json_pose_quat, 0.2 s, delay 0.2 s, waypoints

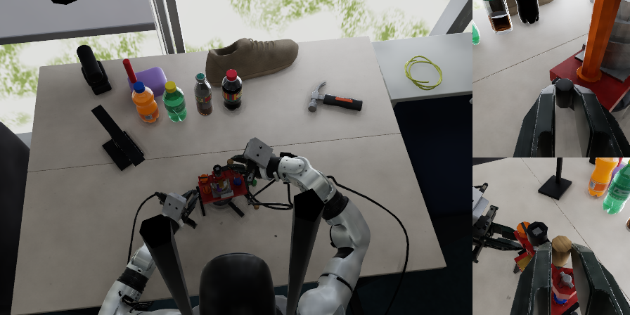R 367 -5 220, 38 81 -44, 91 -42 2, 15. L 347 107 79, 80 -54 -25, -56 -83 -2, 13. Camera -27 12 1047, 44 -3 -90, -8 -100 -1
{"right": {"position": [0.367, -0.005, 0.220], "rotation": [0.278, -0.712, -0.462, -0.451], "gripper": 0.015}, "left": {"position": [0.347, 0.107, 0.079], "rotation": [0.174, 0.755, -0.239, 0.585], "gripper": 0.013}}

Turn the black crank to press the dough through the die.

{"right": {"position": [0.347, 0.002, 0.215], "rotation": [0.286, -0.713, -0.456, -0.450], "gripper": 0.000}, "left": {"position": [0.348, 0.107, 0.079], "rotation": [0.175, 0.755, -0.240, 0.585], "gripper": 0.000}}
